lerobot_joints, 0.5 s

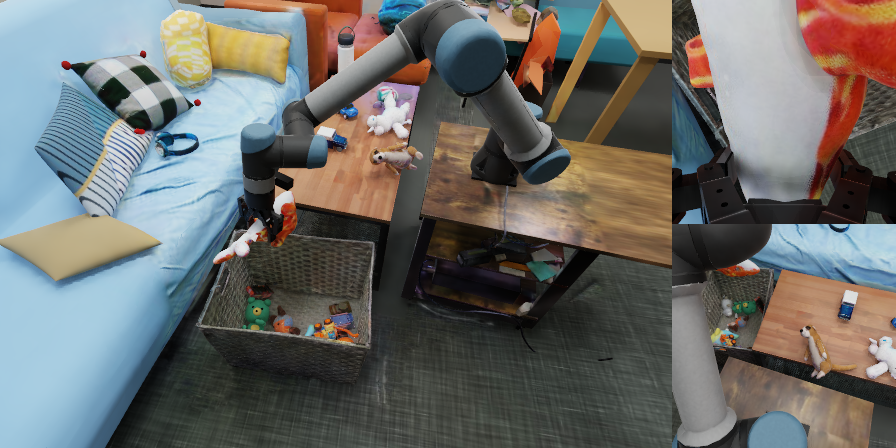R joints -154 -45 78 -131 -82 133, 613 479 135, 6 17 -98, -96 29 -1, 62. Camera 246 1010 880, 18 -63 -76, -96 -28 0
{"j1.pos": -154.3, "j2.pos": -45.0, "j3.pos": 78.3, "j4.pos": -130.8, "j5.pos": -82.5, "j6.pos": 132.8, "grip.pos": 73}

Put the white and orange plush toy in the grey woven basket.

{"j1.pos": -154.4, "j2.pos": -19.7, "j3.pos": 64.4, "j4.pos": -145.6, "j5.pos": -79.6, "j6.pos": 136.3, "grip.pos": 26}
